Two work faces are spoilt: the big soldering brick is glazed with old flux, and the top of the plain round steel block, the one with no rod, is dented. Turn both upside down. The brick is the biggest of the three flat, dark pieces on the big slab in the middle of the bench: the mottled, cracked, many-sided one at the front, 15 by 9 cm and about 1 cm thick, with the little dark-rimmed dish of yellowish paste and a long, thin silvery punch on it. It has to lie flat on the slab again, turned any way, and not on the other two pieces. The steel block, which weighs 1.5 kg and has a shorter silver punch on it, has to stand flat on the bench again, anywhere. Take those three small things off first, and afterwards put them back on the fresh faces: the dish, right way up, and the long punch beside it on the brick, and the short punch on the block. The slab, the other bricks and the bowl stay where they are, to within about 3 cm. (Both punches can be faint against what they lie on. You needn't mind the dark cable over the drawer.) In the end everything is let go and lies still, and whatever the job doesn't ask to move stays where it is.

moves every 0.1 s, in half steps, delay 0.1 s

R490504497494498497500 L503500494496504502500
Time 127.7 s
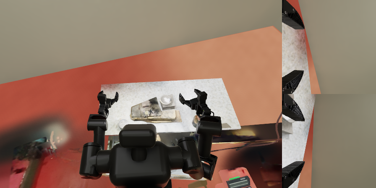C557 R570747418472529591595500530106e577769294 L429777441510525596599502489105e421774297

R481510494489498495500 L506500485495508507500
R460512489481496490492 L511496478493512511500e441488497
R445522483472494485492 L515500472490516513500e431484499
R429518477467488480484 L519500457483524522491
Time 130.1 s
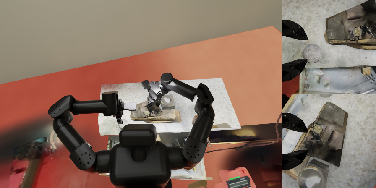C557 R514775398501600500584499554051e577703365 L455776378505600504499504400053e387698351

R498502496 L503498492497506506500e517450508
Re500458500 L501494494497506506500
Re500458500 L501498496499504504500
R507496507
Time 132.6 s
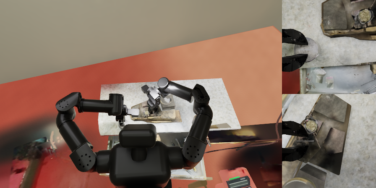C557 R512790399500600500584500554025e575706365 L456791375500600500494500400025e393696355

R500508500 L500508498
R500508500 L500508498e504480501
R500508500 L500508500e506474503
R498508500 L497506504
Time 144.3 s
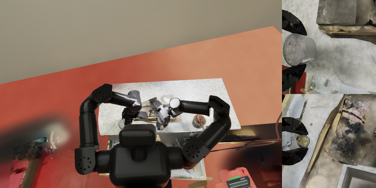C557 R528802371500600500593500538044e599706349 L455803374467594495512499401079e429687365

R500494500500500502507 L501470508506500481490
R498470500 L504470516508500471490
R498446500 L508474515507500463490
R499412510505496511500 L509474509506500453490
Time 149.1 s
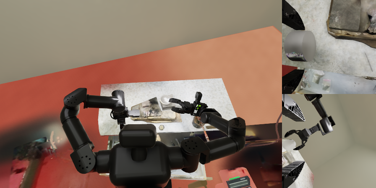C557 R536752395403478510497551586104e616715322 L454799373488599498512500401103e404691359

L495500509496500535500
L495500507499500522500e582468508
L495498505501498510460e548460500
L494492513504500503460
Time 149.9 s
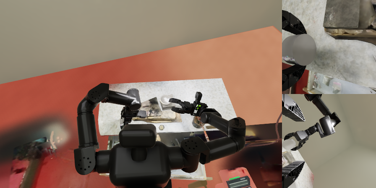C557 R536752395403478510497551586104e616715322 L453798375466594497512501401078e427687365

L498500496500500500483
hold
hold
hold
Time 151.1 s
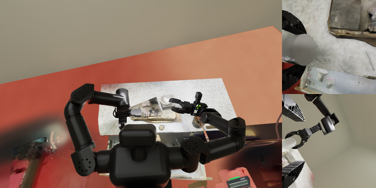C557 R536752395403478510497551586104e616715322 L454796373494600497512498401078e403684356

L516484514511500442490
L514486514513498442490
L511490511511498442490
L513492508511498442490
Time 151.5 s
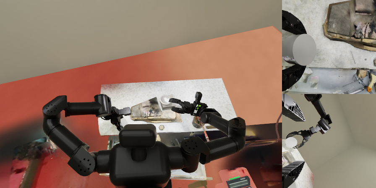C557 R536752395403478510497551586104e616715322 L456795374530595502512498401078e378690341

L511494511511498444490
L511494511511498442490
L510496513509498442490e468562423
L504500514509496444490
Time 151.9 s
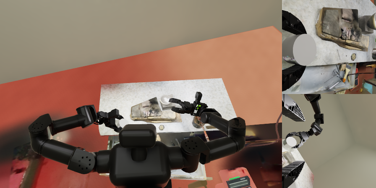C557 R536752395403478510497551586104e616715322 L458796373565575506511498401078e364701321

L504498516509496446490
L506494515510498450490
L505500511509500461490
L505500509508500469490
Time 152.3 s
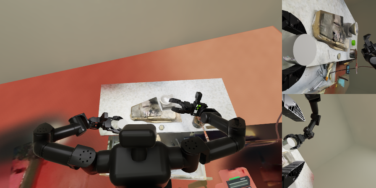C557 R536752395403478510497551586104e616715322 L458798373587548509512498401078e364711317

L507498511505498477490
L508496513506498485490
L508492515507500491490
L506494517505500495490
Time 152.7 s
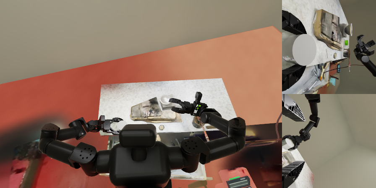C557 R536752395403478510497551586104e616715322 L459801373593536510511498401078e366717321

L506492515
L504492514
L503492512
L503492512
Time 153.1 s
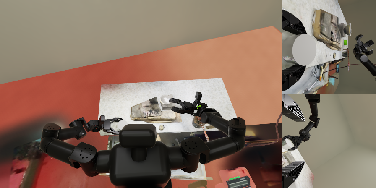C557 R536752395403478510497551586104e616715322 L459801373593536510511499401078e367718322

L503492512
L503492512
L501492510
L501492508
L501492506
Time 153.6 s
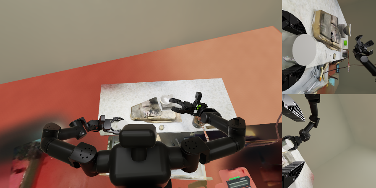C557 R536752395403478510497551586104e616715322 L459801374593536510512499401078e367718322

L500494504
L502494504
L502494504
L502494502
L502494502
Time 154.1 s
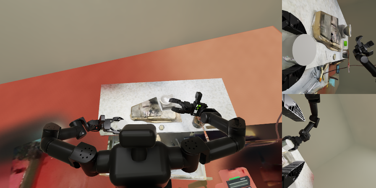C557 R536752395403478510497551586104e616715322 L459801375593536511512499401077e367718322

L502496500500500498529
L502498500500500498529
L496510499498500502524
L493520491497500504512
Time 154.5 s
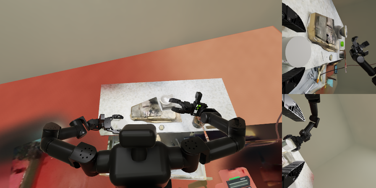C557 R536752395403478510497551586104e616715322 L460797376594533512512501401103e367718322

L495492491
L497462494
L513426508499500508500
L529408519498502516500
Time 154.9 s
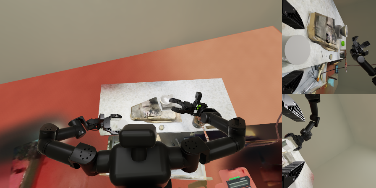C557 R536752395403478510497551586104e616715322 L460794375593536511512499401106e366714320

L564420540500504534491
L590450557498504551491
L606460559499508557486
L604466559499510557489e602440651
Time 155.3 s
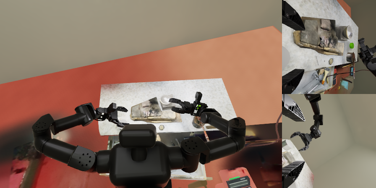C557 R536752395403478510497551586104e616715322 L472783384578562509512498401099e368703327

L587474552498508549490e611452629
L575476549499504538494
L547488536499502526495
L534490526500502516500
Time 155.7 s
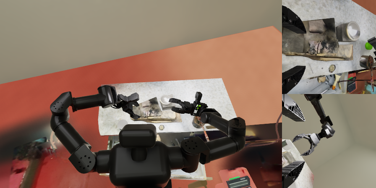C557 R536752395403478510497551586104e616715322 L489779393555584504508499400087e388693351

L510498513499500510500
L505498505
hold
hold
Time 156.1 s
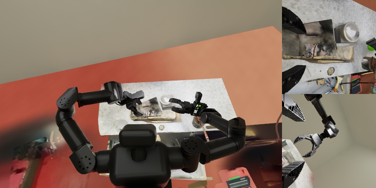C557 R536752395403478510497551586104e616715322 L492778396550587504507500400085e396690356

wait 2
L508516499
L518532500500498500500
L530552496500498500489
L536562496498496500489
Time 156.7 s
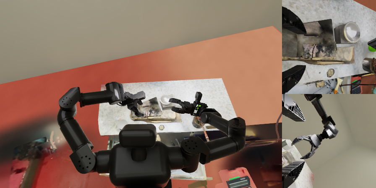C557 R536752395403478510497551586104e616715322 L494782397549587505508501400084e398692357

L532556494498498500490
L526548495498500498495
L518536500
L512528499
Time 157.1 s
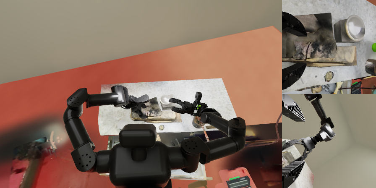C557 R536752395403478510497551586104e616715322 L500791396550587505509500400074e403698360

L506516501
L502508500
L500504500500500500466
L500504498500500500466
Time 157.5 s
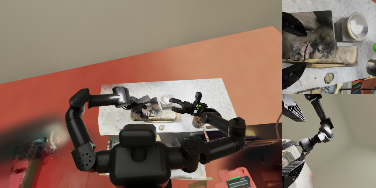C557 R536752395403478510497551586104e616715322 L501794396550587505509500400070e404700361

L500504498500500500474
L500502500500500500485
L500502500500500500485
L500502498500500500485
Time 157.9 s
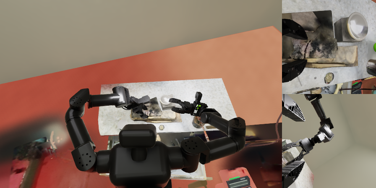C557 R536752395403478510497551586104e616715322 L501794396550587505509500400056e404700360

L500476498500498498490
L500450498497498494490
L502430498495496474490
L502422502493490459490
L493442495488488453490
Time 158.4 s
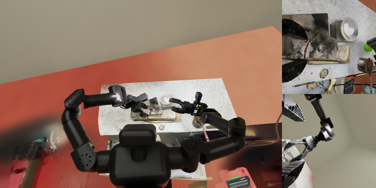C557 R536752395403478510497551586104e616715322 L501785395559580503512496401056e398699357

L497452488488488451490
L495458489488488449490e432562440
L495458491488488449490e444562442
L495458491488488449490
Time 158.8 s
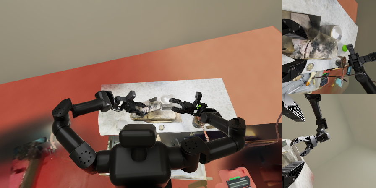C557 R536752395403478510497551586104e616715323 L500776394583555503516482403056e383708346

L495458489488490449490
R482496502 L493458491488488451490
R462492503 L491460495486486451490
R440486502 L493458493486488449490
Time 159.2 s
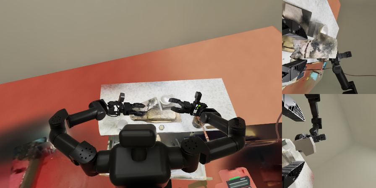C557 R534752396403478511498551586104e615715323 L499767391597523507514468406056e377719337

R432482503 L491460495488488451490
R428478503 L489462495488488453490
R428478505 L491464495488488453490e511560472
R428480503 L495470495491492463490e511552476
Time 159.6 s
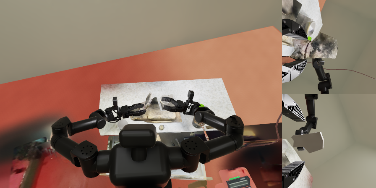C557 R521749397403478511498551586104e614716326 L498759390598489515509456411056e376728331

R430480503 L495476495492494471490
R446484501 L496480500496494480490
R460486501 L498484500498496486490
R480492501e496512500 L498488502499500492490
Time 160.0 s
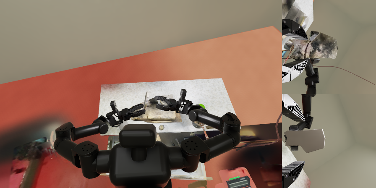C557 R508746398403478510497551586104e612718330 L497755388594472520504450414056e378736328

R492496499e500510496 L499490504
L500492504
L500490504
L500490504
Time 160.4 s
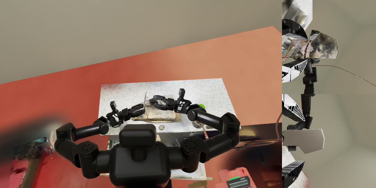C557 R507745398403477510497551586104e611719330 L497755388594471520503449414056e379737328

L499490504
L500492502
L500496500
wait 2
R484492502504500500500
R467486506508502499500
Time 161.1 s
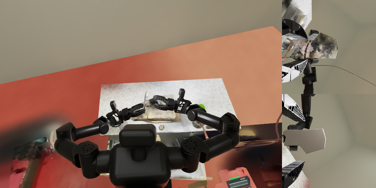C557 R507746398403478510497550586104e611719330 L497755389594471520503450414056e379736328

R452480506506502501500
R450480504
R460484501
R470486502
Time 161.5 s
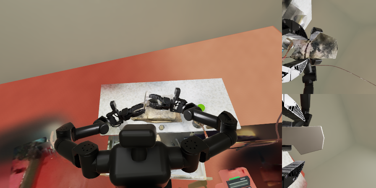C557 R498743399403478511499548588104e609720333 L497754389593471520503450414056e379736328

R484492502502498502462
R492494499502498502461
R498496500502500500467
R500496500502500500482
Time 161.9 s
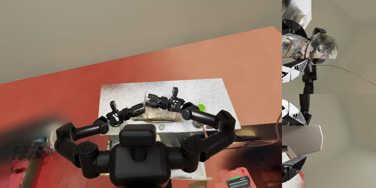C557 R495742400403477510498548588085e608721334 L497754389593470520502450414056e379736328

R500496500502500500482
R500496500502500500482
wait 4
L500502500500498500530
L498502500500498500530
L494504497500500502525
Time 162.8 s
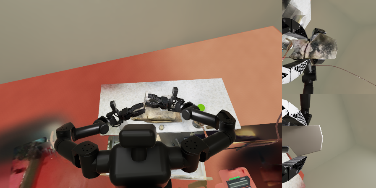C557 R495742399403478510498547588085e608720334 L497754389593470521503450413075e378736328

L489506495500502502510
R502506502499500494490 L467510492
R504510500501498490490 L448512490
R508520497503496479490 L422524492500500516500
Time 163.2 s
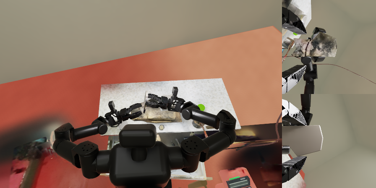C557 R495743400403480510499547588085e608719334 L493754388594470519502451413085e376734326

R508528497506494471490 L406534490500504530500
R514532500507492461490 L416534503503506544493
R516538500508490453490 L438532508504508552493
R518538500512490450490 L451528512505510556490
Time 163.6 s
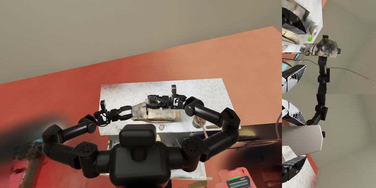C557 R497750398400504504505543590085e610714334 L477762386599494515510452413082e368723319

R516536500512488450490 L452526516505510558493
R516538500510488448490 L454522518507512560491
R516536500510490448490 L454522518507512558493
R514536496512488450490e485480524 L456522518507510558491e502476518
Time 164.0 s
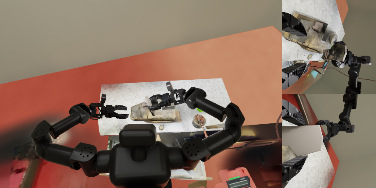C557 R502759398409541498512533594085e610707336 L467770388593536506521460411072e364713319

R514538496512488450490e480484531 L456524518507510558493e509482527
R510536499510488450490 L460522517507512558491
R512536497510488448490 L460526515507514558493
R512536499512488448490 L460524517507514558491
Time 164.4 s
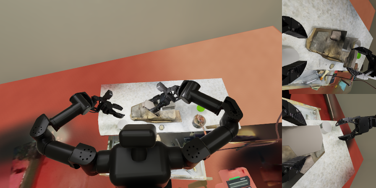C557 R506769398434575495515519597085e604701344 L456777391566575501528476407061e368707327

R516540496510486448490 L459528513505512558494
R516542496510486448490 L459528513505512558491
R516544498510488448490e429486559 L457528513503512558494
R516554496510488448490e419496559 L463526511503512552492
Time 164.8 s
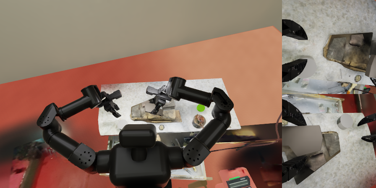C557 R511778397467594497511507599085e592696355 L446784393528596499527491404052e376702340

R511562495510488450490 L467522510503510544495
R509574495504492467490 L475516507502506530495
R506580499502496484490 L483512506502504520500
R510566499499500494490 L487508506502502516500
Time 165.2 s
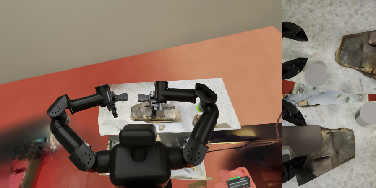C557 R512791397490600501506499600085e580697363 L441787394505600499523498403047e385699349

R503546494 L491508505501502512500
R502522502 L495504507501502506500
R504510501 L495502505e504488501
R502504502 L497500504
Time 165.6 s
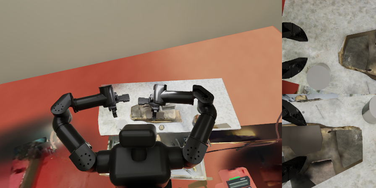C557 R512797396491600500506501600085e579701364 L440788394500600499522499402046e387698351

R502504500 L496500502
R502504500
R502504502
hold
hold
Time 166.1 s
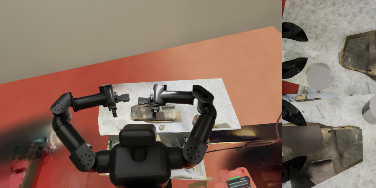C557 R512797396491600500506500600085e579701364 L440788395500600499522499402046e388697351

hold
hold
R502500500500500500516
R502498500500500500516
R500496500500500500513
